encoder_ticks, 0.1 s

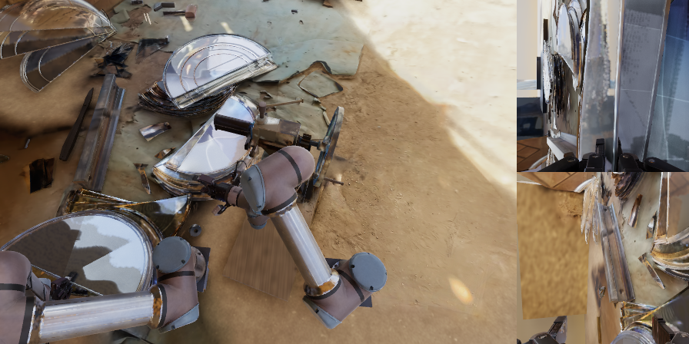R joints 130 -35 117 -247 -61 -97, 331 315 328, 33 92 -23, -8 -21 -97, 88. L joints 197 -38 106 -119 -146 44, -56 782 166, 90 -7 -44, -43 5 -90, 11. Camera -185 34 1357, 50 2 -87, 8 -100 2
3528,1653,3379,-764,1351,948,88,4295,1611,3252,690,387,2552,11

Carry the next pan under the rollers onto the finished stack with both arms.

3528,1653,3379,-764,1351,948,87,4293,1613,3254,684,390,2546,0
